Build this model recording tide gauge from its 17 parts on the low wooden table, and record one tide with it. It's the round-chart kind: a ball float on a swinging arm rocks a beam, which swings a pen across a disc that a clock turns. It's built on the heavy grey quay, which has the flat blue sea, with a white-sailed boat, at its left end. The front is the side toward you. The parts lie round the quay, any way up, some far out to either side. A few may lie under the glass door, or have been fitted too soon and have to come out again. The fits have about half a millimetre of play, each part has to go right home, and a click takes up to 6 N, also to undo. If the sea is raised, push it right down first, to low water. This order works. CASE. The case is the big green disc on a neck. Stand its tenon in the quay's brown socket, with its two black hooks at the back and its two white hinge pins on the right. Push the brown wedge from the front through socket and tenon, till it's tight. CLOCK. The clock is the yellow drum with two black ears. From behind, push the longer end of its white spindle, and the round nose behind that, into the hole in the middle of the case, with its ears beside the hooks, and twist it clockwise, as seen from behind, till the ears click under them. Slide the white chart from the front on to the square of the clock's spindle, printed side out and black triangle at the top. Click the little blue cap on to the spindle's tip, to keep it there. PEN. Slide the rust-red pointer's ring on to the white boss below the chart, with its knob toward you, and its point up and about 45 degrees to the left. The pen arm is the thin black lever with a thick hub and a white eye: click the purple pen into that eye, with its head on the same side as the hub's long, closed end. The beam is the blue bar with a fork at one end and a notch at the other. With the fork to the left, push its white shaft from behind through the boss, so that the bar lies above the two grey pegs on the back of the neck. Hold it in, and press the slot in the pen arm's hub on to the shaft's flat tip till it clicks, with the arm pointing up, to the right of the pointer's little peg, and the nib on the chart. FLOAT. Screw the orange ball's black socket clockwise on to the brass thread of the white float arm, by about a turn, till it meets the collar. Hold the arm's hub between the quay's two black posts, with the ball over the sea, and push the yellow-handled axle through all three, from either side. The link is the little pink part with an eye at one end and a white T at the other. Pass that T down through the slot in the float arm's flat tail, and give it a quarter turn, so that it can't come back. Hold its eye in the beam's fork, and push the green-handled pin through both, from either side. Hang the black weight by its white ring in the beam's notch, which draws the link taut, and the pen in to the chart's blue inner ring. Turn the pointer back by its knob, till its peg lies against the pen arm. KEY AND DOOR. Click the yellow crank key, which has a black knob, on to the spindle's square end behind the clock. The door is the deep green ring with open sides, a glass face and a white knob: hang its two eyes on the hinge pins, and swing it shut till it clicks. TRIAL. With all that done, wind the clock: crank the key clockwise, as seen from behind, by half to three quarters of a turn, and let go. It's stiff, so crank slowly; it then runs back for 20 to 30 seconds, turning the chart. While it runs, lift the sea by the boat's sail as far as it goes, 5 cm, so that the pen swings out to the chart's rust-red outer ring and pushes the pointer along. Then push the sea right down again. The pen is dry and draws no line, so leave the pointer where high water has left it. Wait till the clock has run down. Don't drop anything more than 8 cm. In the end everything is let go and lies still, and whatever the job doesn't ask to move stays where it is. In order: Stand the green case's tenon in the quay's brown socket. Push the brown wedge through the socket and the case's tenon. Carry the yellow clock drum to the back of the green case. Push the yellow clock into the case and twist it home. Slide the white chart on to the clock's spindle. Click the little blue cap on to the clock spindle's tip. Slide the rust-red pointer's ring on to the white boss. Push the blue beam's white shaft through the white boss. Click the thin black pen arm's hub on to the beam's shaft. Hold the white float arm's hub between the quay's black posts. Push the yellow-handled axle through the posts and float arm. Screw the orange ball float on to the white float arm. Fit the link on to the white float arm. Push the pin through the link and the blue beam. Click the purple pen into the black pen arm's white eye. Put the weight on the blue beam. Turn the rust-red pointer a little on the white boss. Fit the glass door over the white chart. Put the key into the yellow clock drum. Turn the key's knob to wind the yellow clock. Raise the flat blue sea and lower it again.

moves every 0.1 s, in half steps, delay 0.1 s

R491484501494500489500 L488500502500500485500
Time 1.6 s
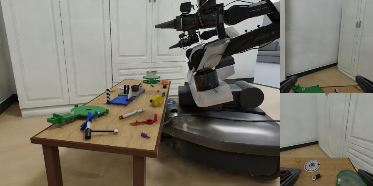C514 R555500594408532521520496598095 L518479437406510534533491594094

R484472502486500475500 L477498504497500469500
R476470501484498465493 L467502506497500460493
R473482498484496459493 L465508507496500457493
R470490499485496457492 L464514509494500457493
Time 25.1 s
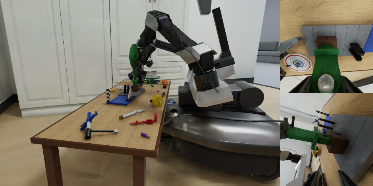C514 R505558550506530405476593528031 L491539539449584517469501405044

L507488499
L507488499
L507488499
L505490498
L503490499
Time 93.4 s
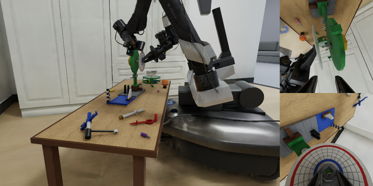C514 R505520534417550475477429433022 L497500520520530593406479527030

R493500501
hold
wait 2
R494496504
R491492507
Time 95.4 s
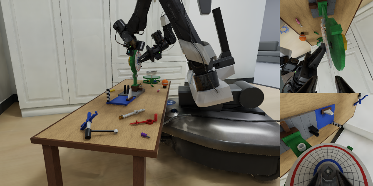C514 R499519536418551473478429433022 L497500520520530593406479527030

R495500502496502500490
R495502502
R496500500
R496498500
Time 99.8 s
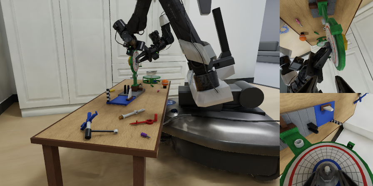C514 R496519537418550473479429433031 L497500520520530593406479527030

R505502498
R505502498
R505502498
R504500500
R522492511501502498500
R540484523501506496500
R547488538502512490500
R545494550501516486500
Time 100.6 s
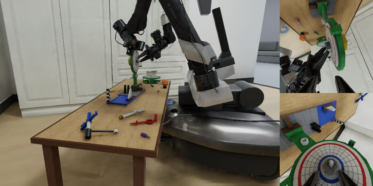C514 R500518540418553476475431433031 L497500520520530593406479527030

R538500562504522484500
R532506571506526485500
R521504549504518491500
R520508551503518486500
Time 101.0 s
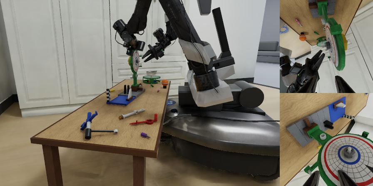C514 R506519551422561489459436435031 L497500520520530593406479527030

R527516562505524483500
R517508548504518489500
R516506547504518491500
R521514560504524484500
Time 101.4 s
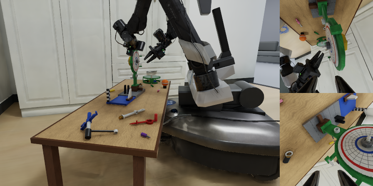C514 R511522560427568500445442440031 L497500520520530593406479527030

R525518572506528481500
R522516575507530481500
R521518577508530480495
R521520577508530480495
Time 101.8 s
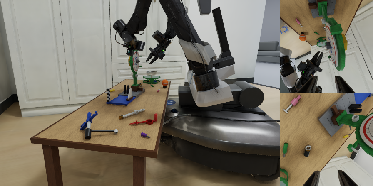C514 R516526572438577515429452448030 L497500520520530593406479527030

R519524576508532480500
R520528575506532479500
R518532574506530479500
R520534575507530477500
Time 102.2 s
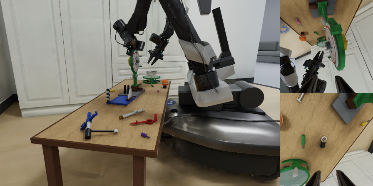C514 R519530585452583528415464462026 L497500520520530593406479527030

R519536576510532476500
R517536576510532476500
R516538573507532477500
R517538571507532477500
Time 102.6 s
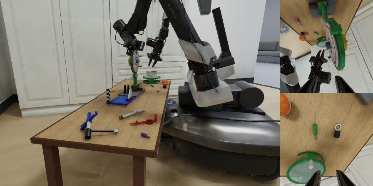C514 R521535598470587540405478477026 L497500520520530593406479527030

R516538569507530477500
R515534560506526479500
R513530548505522483500
R510520528503514488500
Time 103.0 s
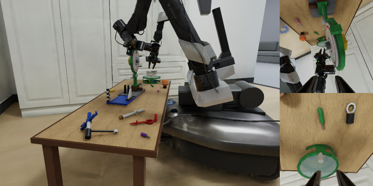C514 R523541609488588547401490493026 L497500520520530593406479527030

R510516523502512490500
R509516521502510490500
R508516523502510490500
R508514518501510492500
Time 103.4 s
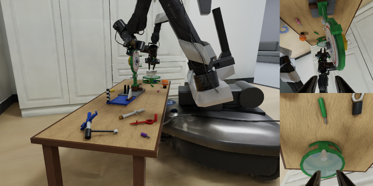C514 R524543613496587548400495500026 L497500520520530593406479527030

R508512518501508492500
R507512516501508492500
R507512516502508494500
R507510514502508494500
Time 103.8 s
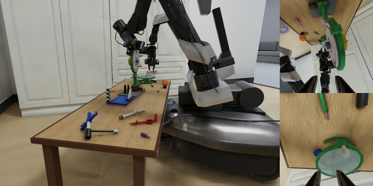C514 R524545616501587549400498505026 L497500520520530593406479527030

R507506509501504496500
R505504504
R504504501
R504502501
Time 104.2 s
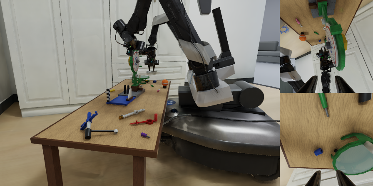C514 R524546618503587550400499507026 L497500520520530593406479527030

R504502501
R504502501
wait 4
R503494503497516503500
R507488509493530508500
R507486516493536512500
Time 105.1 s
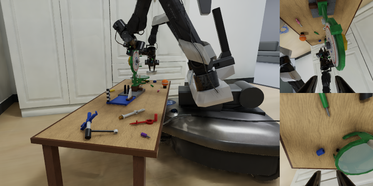C514 R526546618506587548401499514026 L497500520520530593406479527030

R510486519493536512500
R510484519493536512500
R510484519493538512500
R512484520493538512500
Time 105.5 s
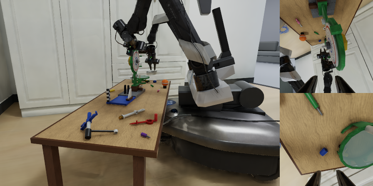C514 R528544620511591541408494538026 L497500520520530593406479527030

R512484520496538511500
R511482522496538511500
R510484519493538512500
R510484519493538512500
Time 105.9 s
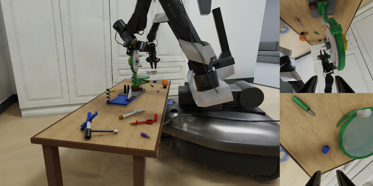C514 R530542623514594533421490561026 L497500520520530593406479527030

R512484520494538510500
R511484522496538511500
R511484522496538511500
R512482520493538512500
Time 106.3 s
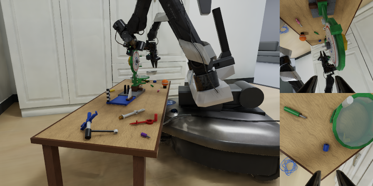C514 R532540625514596524440489579026 L497500520520530593406479527030

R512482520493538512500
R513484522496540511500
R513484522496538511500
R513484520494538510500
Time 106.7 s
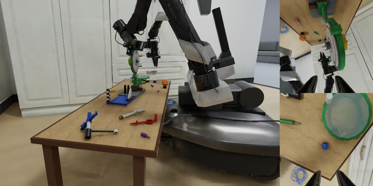C514 R534538628512598515463490592026 L497500520520530593406479527030

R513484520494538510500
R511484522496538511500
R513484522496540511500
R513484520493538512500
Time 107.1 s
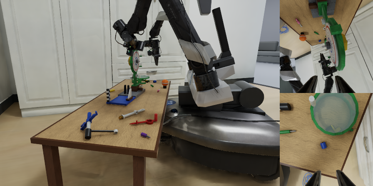C514 R536536631508599507488494599026 L497500520520530593406479527030

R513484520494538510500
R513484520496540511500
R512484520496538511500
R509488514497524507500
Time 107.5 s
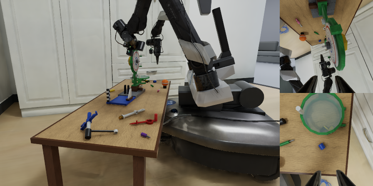C514 R538533634502600500514499599026 L497500520520530593406479527030

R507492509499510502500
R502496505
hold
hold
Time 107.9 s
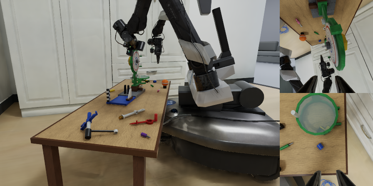C514 R539532635500600499520501598026 L497500520520530593406479527030

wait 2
R501518498500486506500
R503540497498472510500
R509550493498470510500
R511552494498470510500
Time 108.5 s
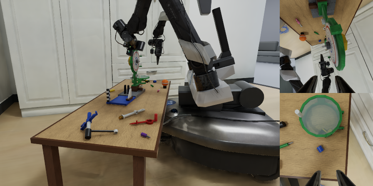C514 R538536635494600500508501600026 L497500520520530593406479527030

R511552494497470512505
R511552494496472511505
R513552494496472509505
R513552494496470509500
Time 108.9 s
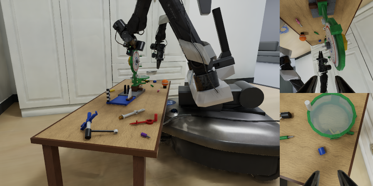C514 R539545635485599497485501599031 L497500520520530593406479527030

R512536496496484505500
R512534496497488503500
R507532499500482506500
R509532495498482506500
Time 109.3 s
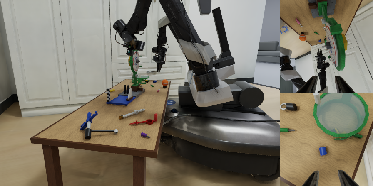C514 R539551634480598494470500595032 L497500520520530593406479527030

R509524495497490501500
R506520496499492502500
R503518497499490504500
R506520496499490504500
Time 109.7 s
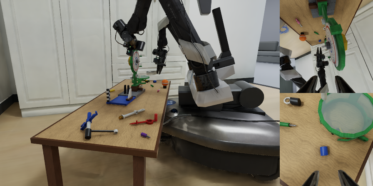C514 R540555634478597491462499592032 L497500520520530593406479527030

R505520498499490504500
R506520496499490504500
R506520496499492502500
R506514496
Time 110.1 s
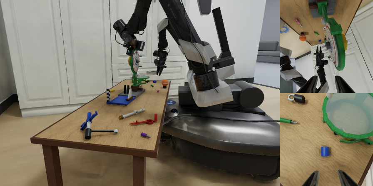C514 R540558634475596490455498589032 L497500520520530593406479527030

R506508496
R503502497
hold
hold
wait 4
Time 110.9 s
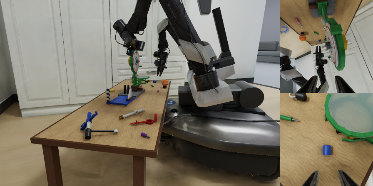C514 R541559633476596489454499589032 L497500520520530593406479527030

R486520492
R475536486
R475542477496500499500
R484532476
R488528482
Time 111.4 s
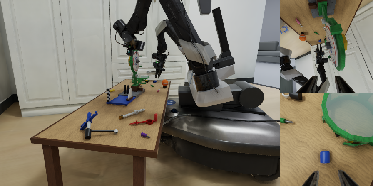C514 R537564632474596490456498590032 L497500520520530593406479527030

R490526487
R492526488
R494522489
R493518491
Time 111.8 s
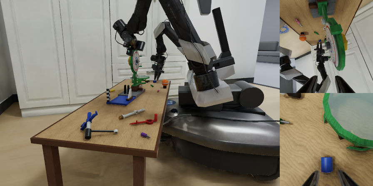C514 R535568630474596489455498589032 L497500520520530593406479527030

R494516493
R495518496
R495518496
R497514497
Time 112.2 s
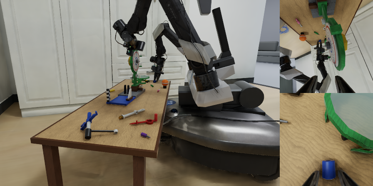C514 R534571629475596488455499589032 L497500520520530593406479527030

R499508497501500498467
R499504497501500498467
R498502499500500500481
R498500499500500500481
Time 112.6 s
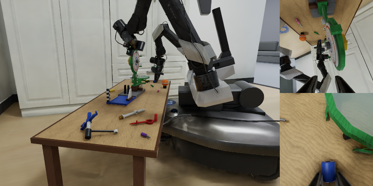C514 R534572629475596489455499589020 L497500520520530593406479527030

R498500499500500500481
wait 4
R496474488496502499490 L506502502498512510500
R495448474494506500490 L511506504496524520500
R488436459490510503490 L510504508498524521500
R483436450488512504490 L508510507498522516500
R487444445487510501490 L509510506497518514500
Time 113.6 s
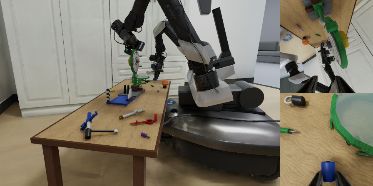C514 R533565623476596484462506592020 L498501520528534590414466539030

R486448443488510502490 L507508505497516514500
R484450438487512501490 L509508506497518514500
R484452431485512500490 L506510507496518516500
R488466454490504503490 L502508505496510509500
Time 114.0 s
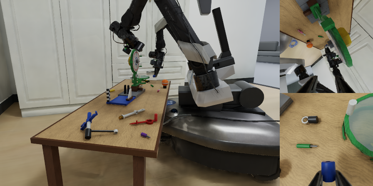C514 R531557612475594477472516595020 L500501521534539586424457550030

R489466452490504503490 L505508504497512507500
R489462442487510501490 L507508503497516514500
R487456430484510502490 L507508505496518516500
R489468452490504503490 L505508504499512508500
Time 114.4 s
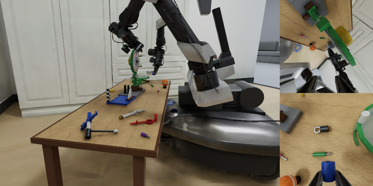C514 R529551602474592470480525595020 L501502521538544581434451557030

R488468450490504503490 L504508506499512508500
R487466441487512501490 L507510503497516514500
R486460428485510500490 L509508506496518516500
R488470450492502503490 L507506505497510507500
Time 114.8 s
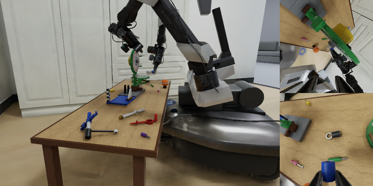C514 R527545592472589465489533594020 L501503522542548577445446564030

R484470448491502505490 L505506504499510508500
R483468439487510501490 L506508502499516514500
R481462428486510503490 L509508506498520516500
R488474450492502503490 L506506507496512509500
